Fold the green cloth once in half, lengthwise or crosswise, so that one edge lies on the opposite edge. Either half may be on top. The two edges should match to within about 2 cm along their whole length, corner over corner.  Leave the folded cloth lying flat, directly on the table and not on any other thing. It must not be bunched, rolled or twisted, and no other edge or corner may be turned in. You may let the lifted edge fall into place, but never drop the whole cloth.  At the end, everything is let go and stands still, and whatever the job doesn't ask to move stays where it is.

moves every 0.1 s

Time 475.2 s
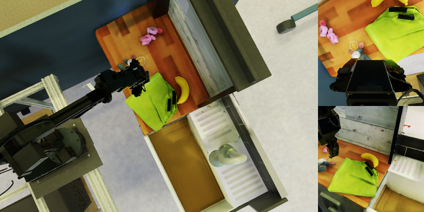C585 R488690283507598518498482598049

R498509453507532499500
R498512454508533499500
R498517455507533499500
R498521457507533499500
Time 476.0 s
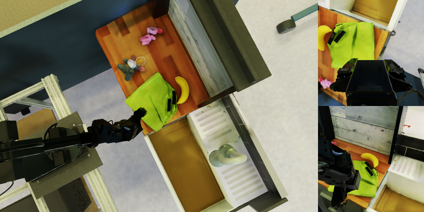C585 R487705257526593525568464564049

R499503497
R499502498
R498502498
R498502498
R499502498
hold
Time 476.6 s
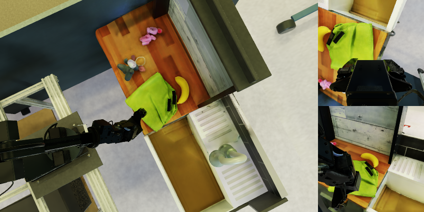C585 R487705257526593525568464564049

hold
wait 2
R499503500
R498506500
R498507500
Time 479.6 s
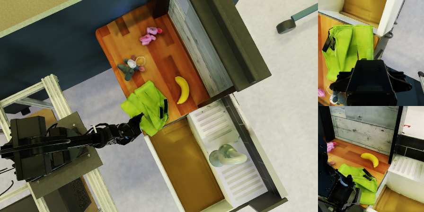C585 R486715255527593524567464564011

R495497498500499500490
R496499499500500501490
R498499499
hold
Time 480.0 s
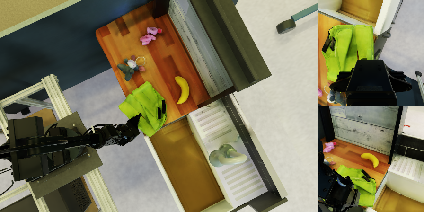C585 R484714254526594523567465565011

hold
R497492501501501500490
R495484501501503500490
R490469501499505500490
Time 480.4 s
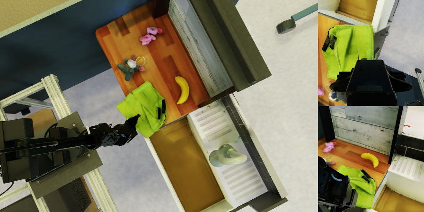C585 R482711254524595522572468562011

R485458501498507500490
R479451500495509502491
R475450501493510505491
R473455503492510507491
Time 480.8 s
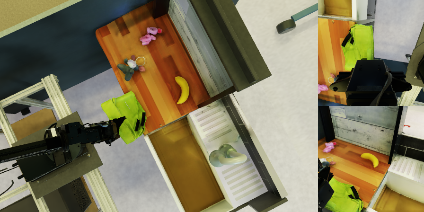C585 R469696252512599510586485549010

R473459505493511508491
R475476504494505508491
R480489504495499507491
R487504503497498504491
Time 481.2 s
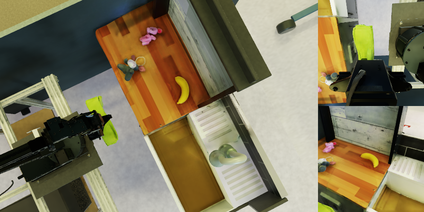C585 R460689253499600501591501542010

R494513503
R498509501
R498503499
hold
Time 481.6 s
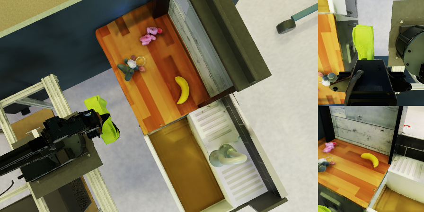C585 R459691253500600501590500543010

hold
hold
hold
hold
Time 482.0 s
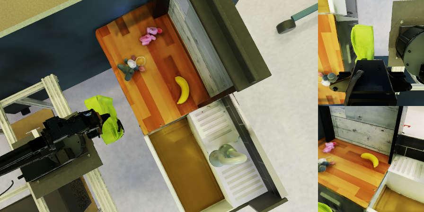C585 R459691253500600501590500544010

hold
hold
hold
hold
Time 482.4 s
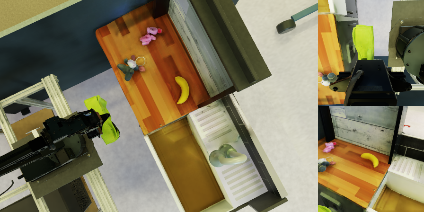C585 R459691253500600501590500544010

hold
hold
hold
hold
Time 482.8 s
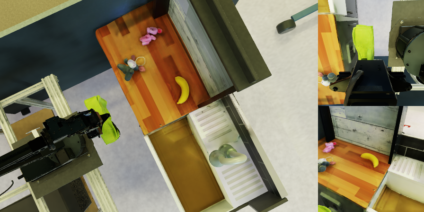C585 R459691253500600501590500544010

hold
hold
hold
hold
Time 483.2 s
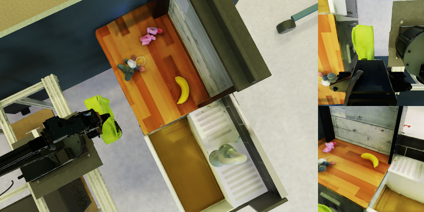C585 R459691253500600501590500544010

hold
hold
hold
hold
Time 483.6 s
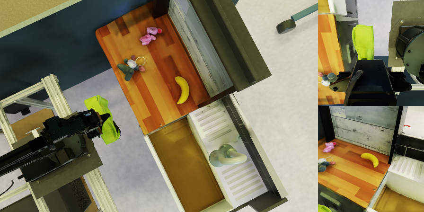C585 R459691253500600501590500544010

hold
hold
hold
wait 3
R510504501
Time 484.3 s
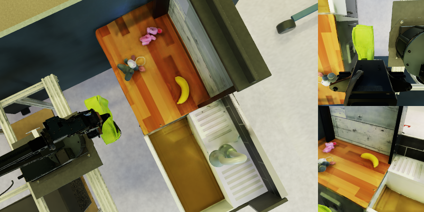C585 R459691253500600501590499544010

R520508502501501499491
R528509507
R533506512
R536502516
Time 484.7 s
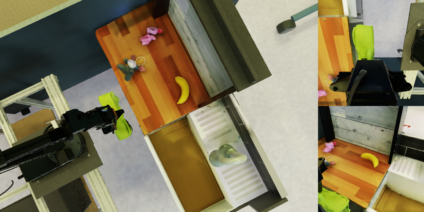C585 R470694257501600501590498543010

R537500517
R537496517498500504491
R535494516497500506491
R530493514497500507491
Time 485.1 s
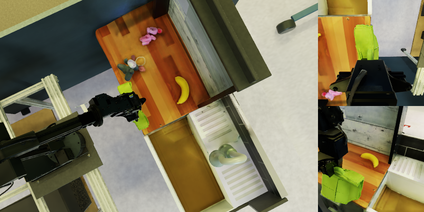C585 R483691264497600499590503543010

R525495511497500508491
R519498507497500507491
R514500505498500505491
R508503502498500505491
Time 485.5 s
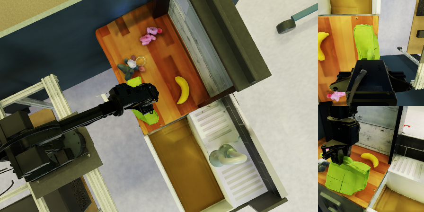C585 R490690267489599495590512543010

R506504501498500505491
R504507500498500505491
R504509500498500505491
R502510499498500505491
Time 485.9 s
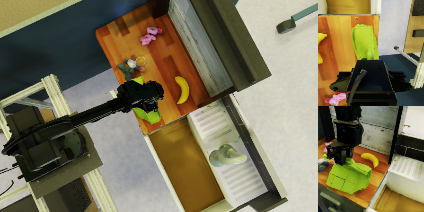C585 R491693268483598492589518542010

R502511499499500504491
R500513498499500504491
R499516498498500504491
R495521497499500503491
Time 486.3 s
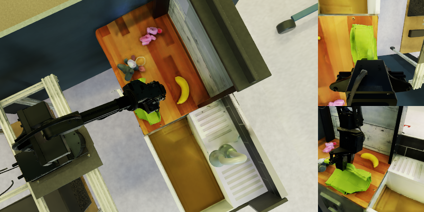C585 R491697268479597490588523542010

R493524496
R492524495
R491523495
R493518496
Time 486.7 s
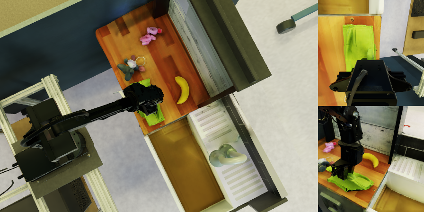C585 R489705266480597490588522542010

R493513497
R495508498
R496506498
R498503499
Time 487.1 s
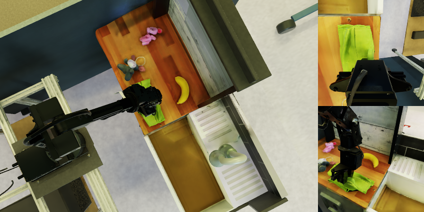C585 R489707266479597489588523542009

R498502499
R498502499
R498502499
R499502499
hold
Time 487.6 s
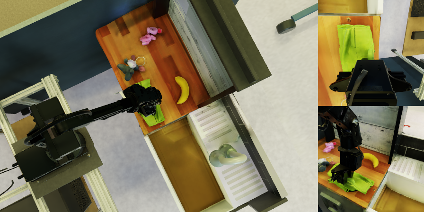C585 R488708266479597489588524542009

hold
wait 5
R500500500500500500514
R500500500500500500514
R500500500500500500511
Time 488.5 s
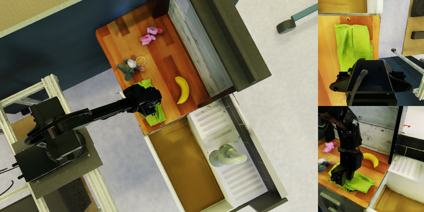C585 R488708266479597489588524542021

hold
hold
hold
hold
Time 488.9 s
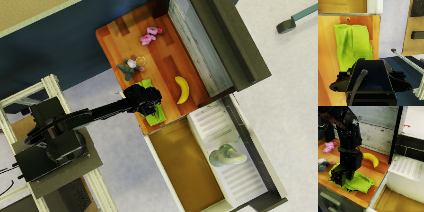C585 R488708266479597489588524542021

R501491500
R502482501
R502469501502500496500
R502459500504500491500
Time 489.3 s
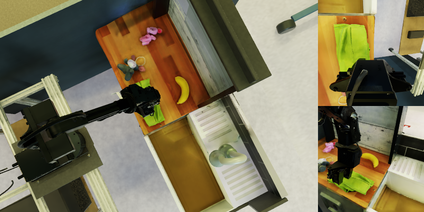C585 R487702265478597490587524542021

R491456498506500487500
R477458495506500486500
R462467491506500486500
R454475489506500486500
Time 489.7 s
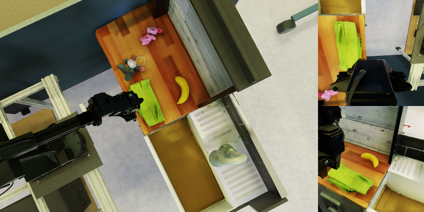C585 R477689262495600498590506542021

R470486494504499491500
R490492500502499495500
R499497501
hold
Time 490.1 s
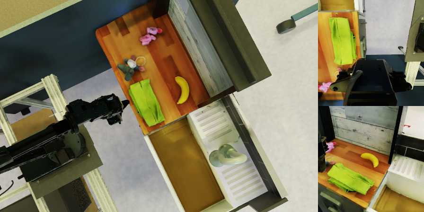C585 R472686262500600501590500543021

hold
hold
hold
hold
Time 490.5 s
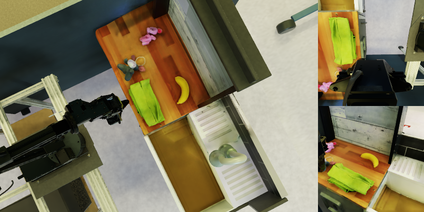C585 R472686262500600501590499543021

hold
hold
hold
hold
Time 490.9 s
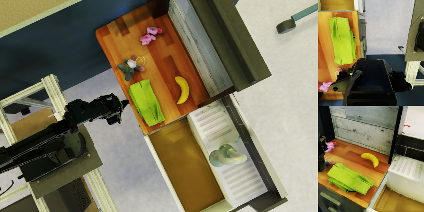C585 R472686262500600501590499543021

hold
hold
hold
hold
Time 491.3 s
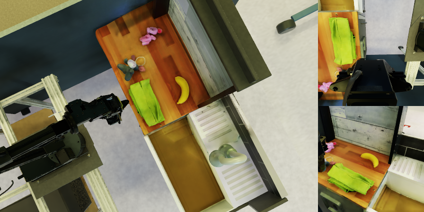C585 R472686262500600501590499543021

hold
hold
hold
hold
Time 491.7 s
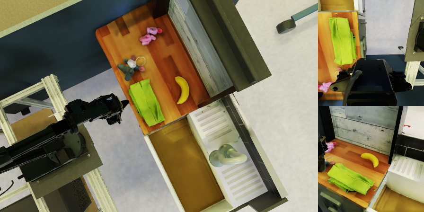C585 R472686262500600501590499543021

done
